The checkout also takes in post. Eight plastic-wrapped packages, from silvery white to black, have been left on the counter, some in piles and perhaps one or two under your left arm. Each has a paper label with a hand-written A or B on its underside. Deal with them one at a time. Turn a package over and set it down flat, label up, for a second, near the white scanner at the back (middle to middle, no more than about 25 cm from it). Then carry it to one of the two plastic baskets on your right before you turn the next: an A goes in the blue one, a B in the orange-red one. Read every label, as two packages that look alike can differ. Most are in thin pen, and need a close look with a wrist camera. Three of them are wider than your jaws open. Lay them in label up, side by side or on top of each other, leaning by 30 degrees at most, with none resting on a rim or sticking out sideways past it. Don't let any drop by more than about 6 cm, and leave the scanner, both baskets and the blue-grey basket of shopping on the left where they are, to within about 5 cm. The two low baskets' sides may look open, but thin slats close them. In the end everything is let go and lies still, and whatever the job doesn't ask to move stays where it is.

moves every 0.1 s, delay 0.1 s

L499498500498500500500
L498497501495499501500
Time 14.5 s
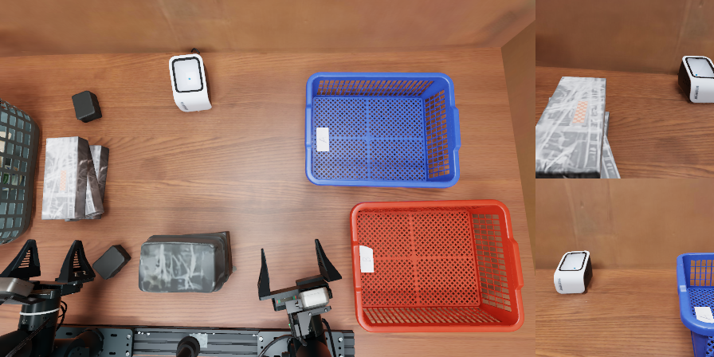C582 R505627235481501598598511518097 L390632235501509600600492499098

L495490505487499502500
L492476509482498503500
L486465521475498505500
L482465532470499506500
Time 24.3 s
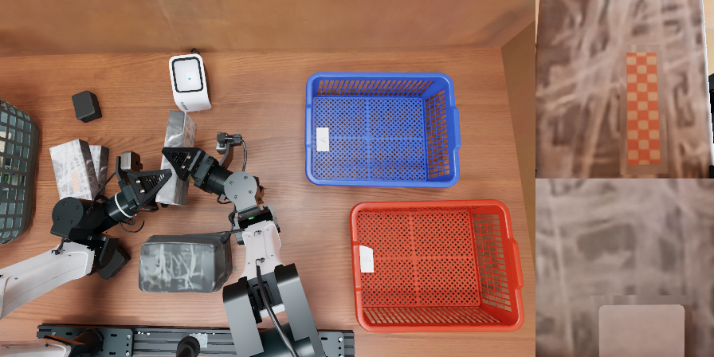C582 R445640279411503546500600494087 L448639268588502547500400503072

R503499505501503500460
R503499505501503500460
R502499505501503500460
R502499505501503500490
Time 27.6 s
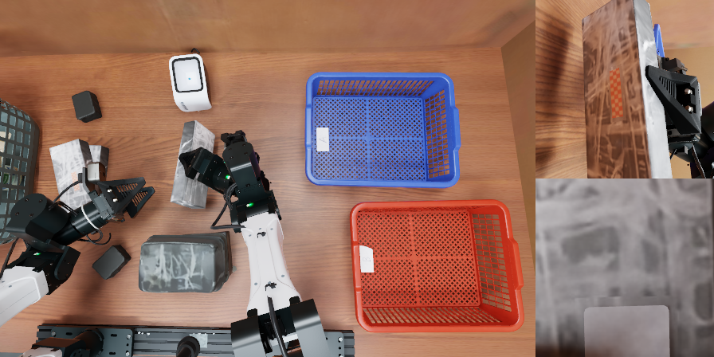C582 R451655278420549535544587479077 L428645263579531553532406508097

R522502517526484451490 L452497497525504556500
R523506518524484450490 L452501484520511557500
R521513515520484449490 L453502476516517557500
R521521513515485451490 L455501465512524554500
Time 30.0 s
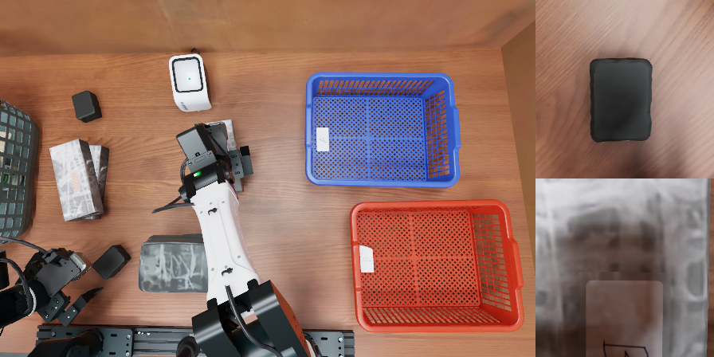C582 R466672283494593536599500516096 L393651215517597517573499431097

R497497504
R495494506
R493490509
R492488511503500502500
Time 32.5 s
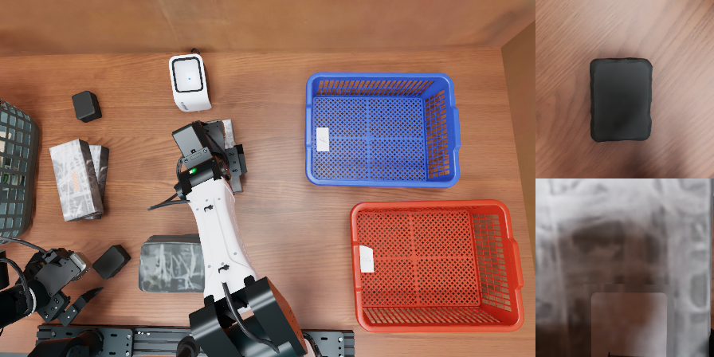C582 R465671285495593536599499515077 L393651215517597517573499431097

R499493499
R500487500
R502473500
R503461500
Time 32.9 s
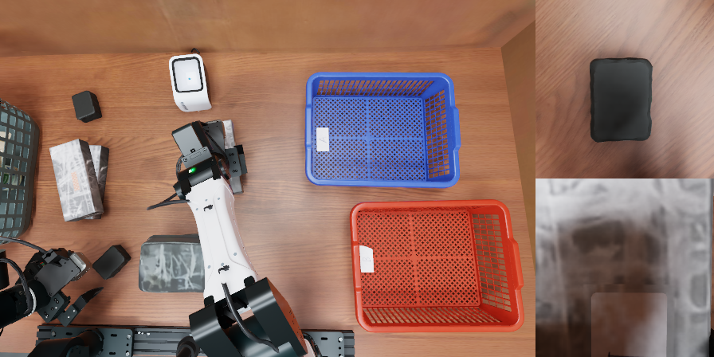C582 R465671284496594534599498516077 L393651215517597517573499431097

R511448498503500502490
R517436497506500503490
R532427491507501504490
R546425485506502503490
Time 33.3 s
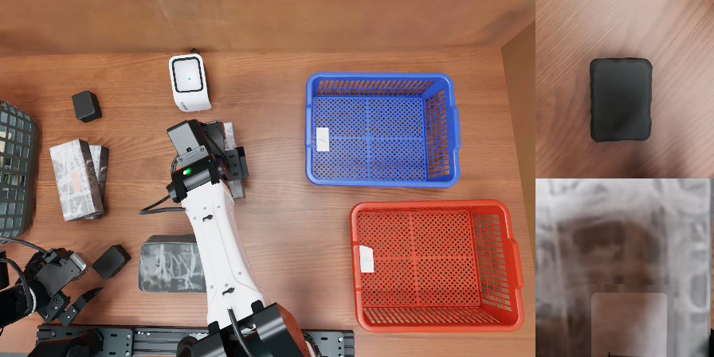C582 R468660280497595531599498516077 L393651215517597517573499431097

R561434475504503502490
R567446467
R571459461500501500490
R572466459500500500490
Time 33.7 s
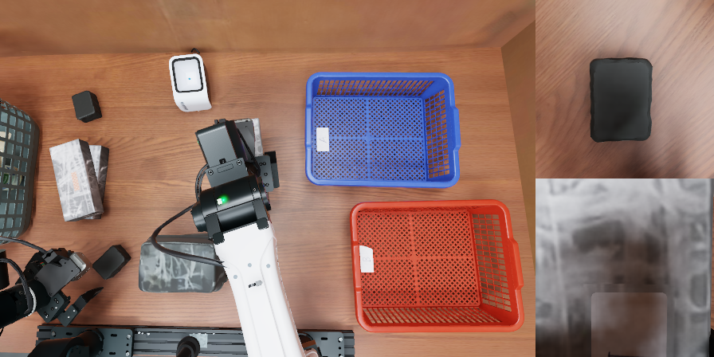C582 R487638272497593536599499511077 L393651215517597517573499431097

R573474456500500501490
R573480455
R573491454500498501490
R571499454500497500490
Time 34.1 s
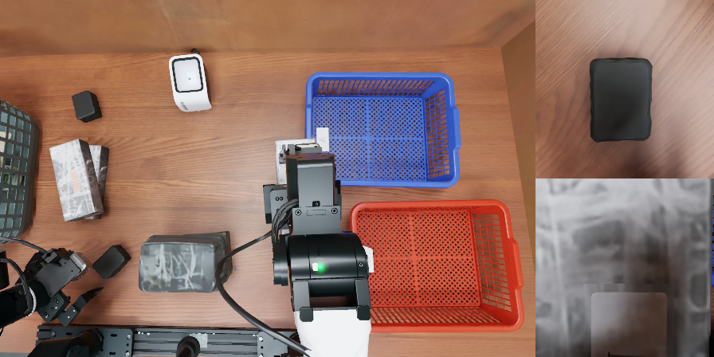C582 R513628258499593537600499504077 L393651215517597517573499431097

R569511453499496500490
R567518453499495501490
R563528454499494502490
R560533457500493502490
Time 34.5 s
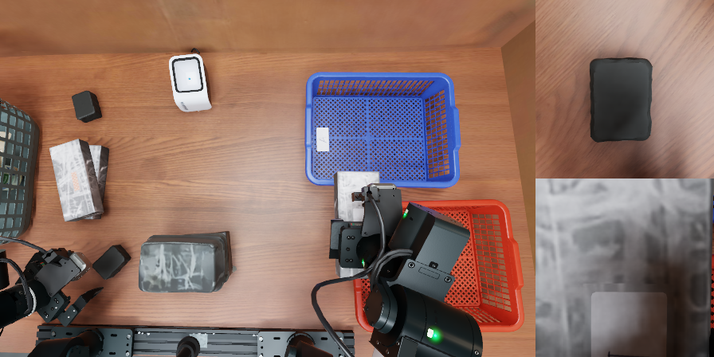C582 R540630242502594535600499497077 L393651215517597517573499431097

R551538464502491501490
R545541469502491502490
R531544475500491503490
R523544479500492504490
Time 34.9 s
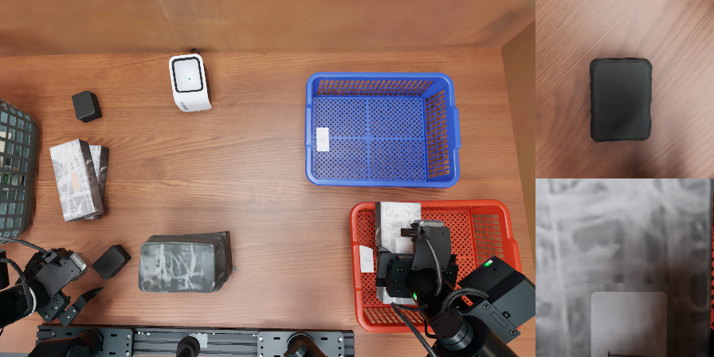C582 R561641229504593536600497496077 L393651215517597517573499431097

R511539485501493504490
R506537489501495504490
R498540493500496505490
R495543494500497506490
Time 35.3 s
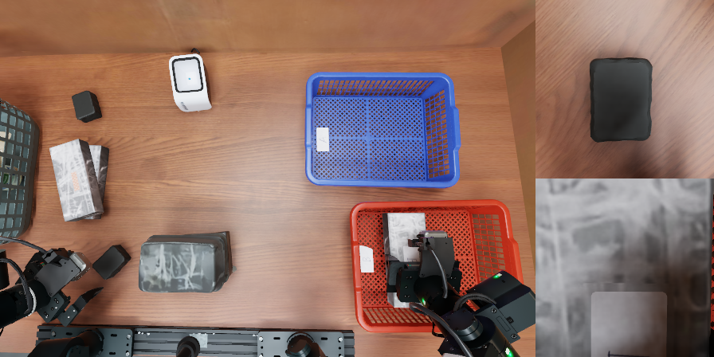C582 R568652225504593536600496500077 L393651215517597517573499431097

R491542494500498506490
R490539494500499506490
R490531494500500506490
R490525494500500506490
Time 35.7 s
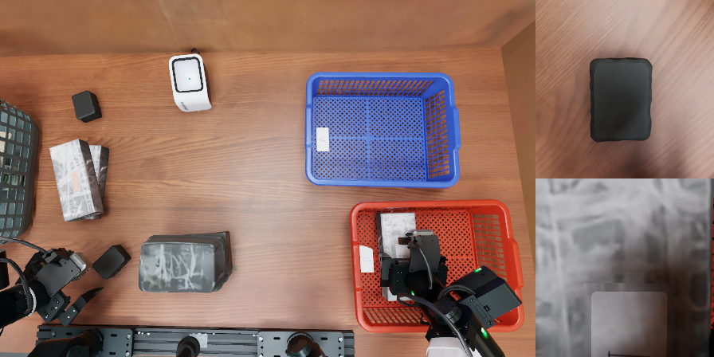C582 R569664224503593536600496502077 L393651215517597517573499431097

R490517494500500506490
R491512495500500505490
R492510495501500505521
R492509495501500505521
